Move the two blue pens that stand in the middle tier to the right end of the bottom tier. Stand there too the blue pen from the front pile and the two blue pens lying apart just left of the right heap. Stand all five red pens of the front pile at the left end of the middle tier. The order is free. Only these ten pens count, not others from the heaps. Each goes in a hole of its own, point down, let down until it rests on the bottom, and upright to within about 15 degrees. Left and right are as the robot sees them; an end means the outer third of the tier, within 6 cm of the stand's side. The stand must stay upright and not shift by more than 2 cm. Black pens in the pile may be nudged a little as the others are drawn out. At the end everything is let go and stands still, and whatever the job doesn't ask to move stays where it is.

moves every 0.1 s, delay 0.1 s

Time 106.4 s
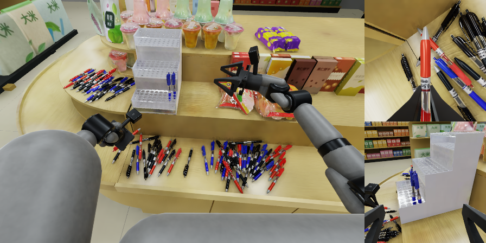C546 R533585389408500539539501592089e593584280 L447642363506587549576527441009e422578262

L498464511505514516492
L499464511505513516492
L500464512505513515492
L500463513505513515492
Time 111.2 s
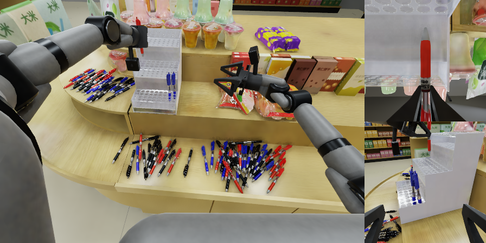C546 R533585389408500539539501592089e593584280 L462568424507542590400499508010e438535297

L501501499
hold
L501502500
L501503501
L500505501
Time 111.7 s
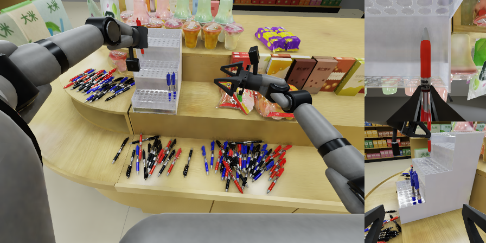C546 R533585389408500539539501592089e593584280 L462569424508542590400499509010e438536297

L501506502501500499492
L500508501
L501509500
L500508500
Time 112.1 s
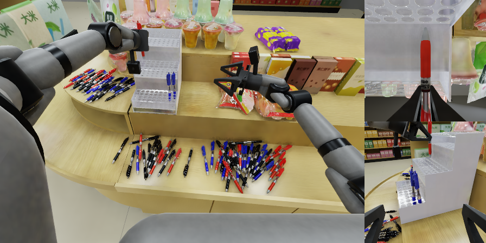C546 R533585389408500539539501592089e593584280 L463572425508541591400500509010e439537297

L501508500
L501511500
L500513500
L500515500
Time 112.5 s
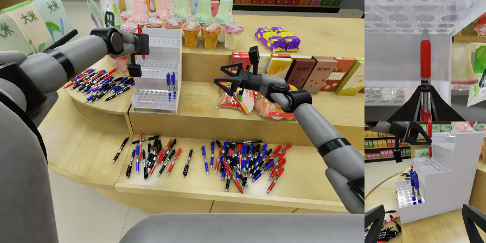C546 R533585389408500539539501592089e593584280 L462576425508541591400500509010e439540298

L501514499
L502511499
L501508500
L501506500
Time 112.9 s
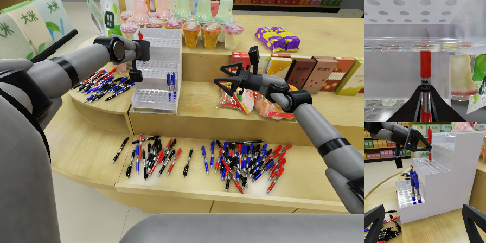C546 R533585389408500539539501592089e593584280 L463581425508541591400500509010e440542298

L501507500
L500508500
L500507499
L500506499
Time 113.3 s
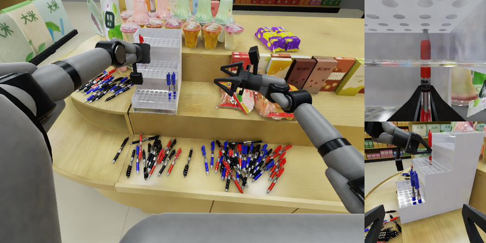C546 R533585389408500539539501592089e593584280 L462583425508541591400500509010e440543298

L501503500
hold
hold
hold
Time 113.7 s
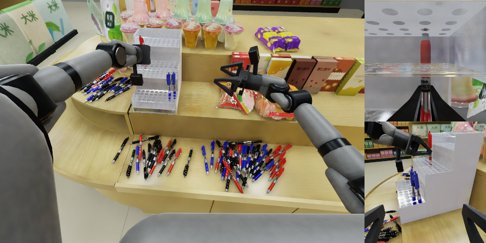C546 R533585389408500539539501592089e593584280 L463584425508541591400500509010e440543298

L500501499499500500514
L500501499499500500509
L500500500500500500507
hold
hold
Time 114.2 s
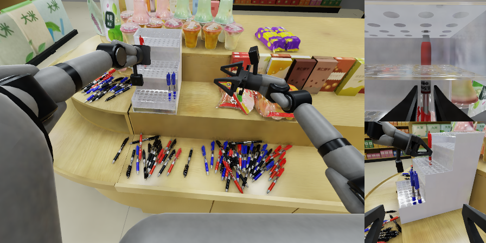C546 R533585389408500539539501592089e593584280 L463584425508541591400500509018e441544298

hold
L500498498
L499498495
L499497488499500500500
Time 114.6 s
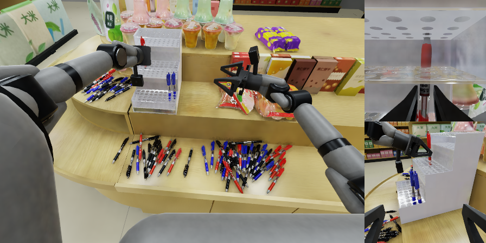C546 R533585389408500539539501592089e593584280 L464585424510542590401500511018e439543297

L494497484
L491498474496497500500
L490499466493496500500
L490497477495497501500
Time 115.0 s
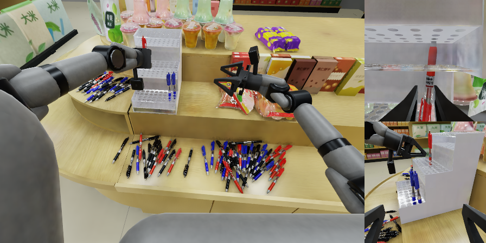C546 R533585389408500539539501592089e593584280 L465586414509547588400502509018e433540292

L488499478494497501506
L492503470491497501506
L493503469491497501500
L490508472491497501500
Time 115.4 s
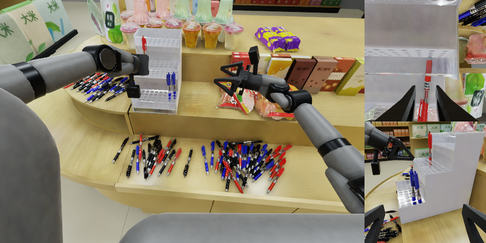C546 R533585389408500539539501592089e593584280 L462588403506556582400502507023e426536286

L491514471490497500500
L492517471490497500500
L493520473490497501500
L493523474490496501500
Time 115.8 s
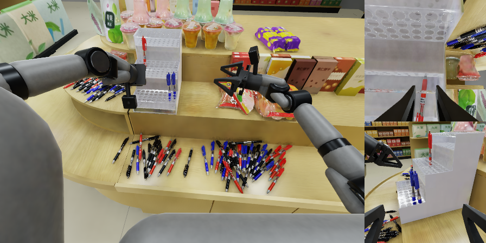C546 R533585389408500539539501592089e593584280 L461594393505566575400503504023e423533282

L495525475490497500500
L495527477489497500500
L494531477489497500500
L495531479489497500500
